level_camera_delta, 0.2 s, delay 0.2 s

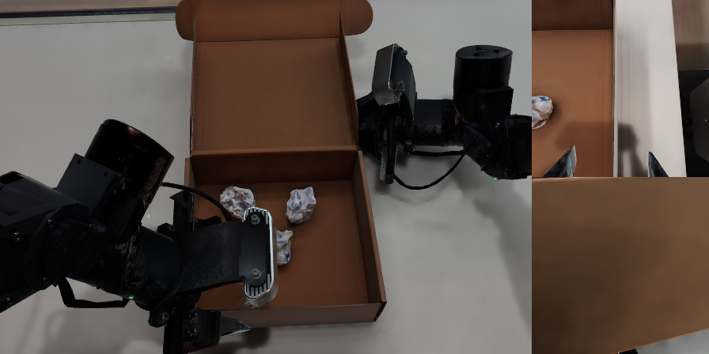R 85 573 442, -96 21 20, 21 2 98, 14. L -26 518 182, 63 78 2, 3 0 -100, 42. Camera 600, 0 85 53, 100 0 0

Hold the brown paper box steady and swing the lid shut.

R501499500500500501486 L512540500499501501480
